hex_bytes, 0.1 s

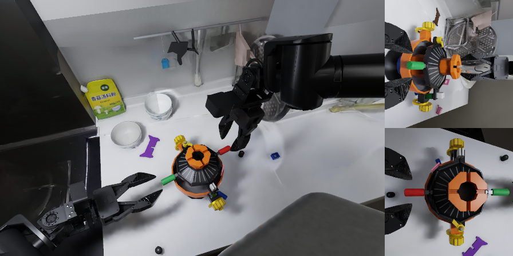R 109 568 332, -20 97 -11, -49 0 87, 43. L -105 603 212, 84 25 48, 50 0 -87, 43. Camera 766, 0 83 56, 100 0 0

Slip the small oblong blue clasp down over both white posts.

8017FE7EA8008008008A28048017EC8008008008A5
